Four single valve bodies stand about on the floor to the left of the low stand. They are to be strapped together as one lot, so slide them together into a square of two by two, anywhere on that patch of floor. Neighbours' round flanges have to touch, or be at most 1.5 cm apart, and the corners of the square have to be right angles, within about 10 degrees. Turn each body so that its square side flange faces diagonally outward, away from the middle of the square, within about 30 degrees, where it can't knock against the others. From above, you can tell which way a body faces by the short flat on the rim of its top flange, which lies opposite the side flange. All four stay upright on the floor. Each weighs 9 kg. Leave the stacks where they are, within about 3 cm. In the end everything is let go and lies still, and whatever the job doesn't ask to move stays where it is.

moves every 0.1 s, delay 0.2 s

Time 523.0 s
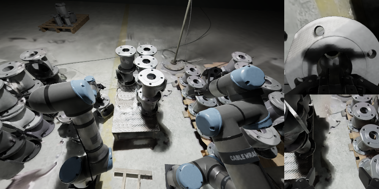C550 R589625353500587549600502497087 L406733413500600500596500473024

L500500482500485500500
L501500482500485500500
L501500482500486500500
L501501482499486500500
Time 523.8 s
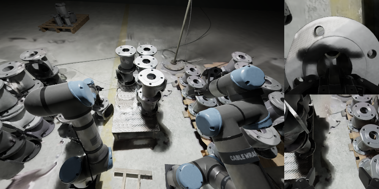C550 R589625353500587549600502497087 L405734406499600501600501497024

L502500482499485500500
L503500482499486500500
L503501482499486500500
L503501482499486500500
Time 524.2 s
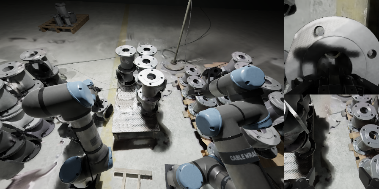C550 R589625353500587549600502497087 L405734403500600500600500509024

L504501482499486500500
L504501482499485500500
L504500482499485499500
L504500482500485499500
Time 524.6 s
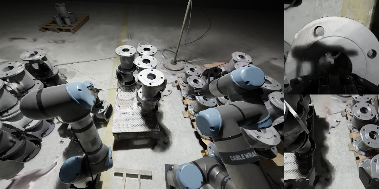C550 R589625353500587549600502497087 L406734399499600500598500520024

L505500482500486499500
L505501483500486500500
L506501483499486500500
L506501483499486500500
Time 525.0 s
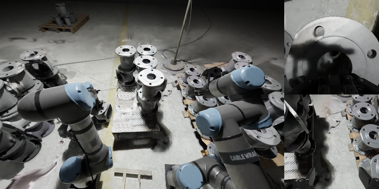C550 R589625353500587549600502497087 L406734395500600500595500532024

L506501483499485499500
L507501483499485499500
L507501483499485499500
L507500483499486499500
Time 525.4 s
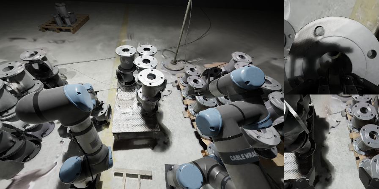C550 R589625353500587549600502497087 L407734392499600500590500543024

L507500483499486500500
L508500483499486500500
L507500486499489500500
L507501487499489500500
